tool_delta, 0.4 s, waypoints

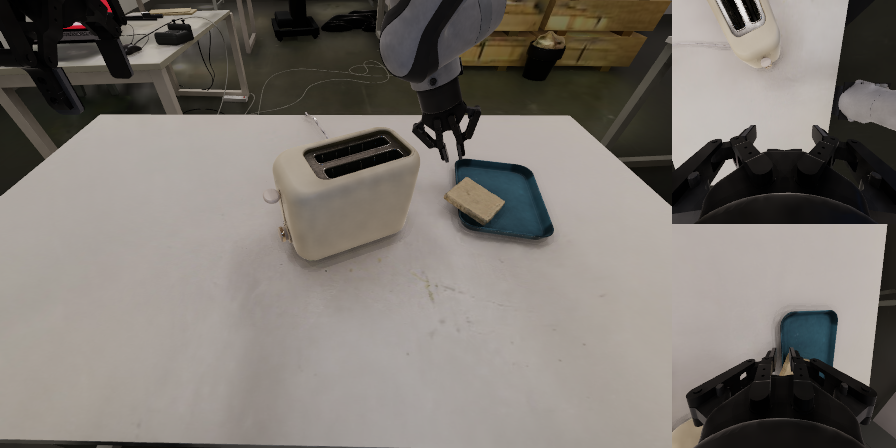R 245 355 564, 40 91 -12, 88 -42 -23, 21. L -237 118 309, -2 100 -3, 0 -3 -100, 85. Camera 429, 0 71 70, 100 1 0

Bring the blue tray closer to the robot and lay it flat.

R507496500499503497499
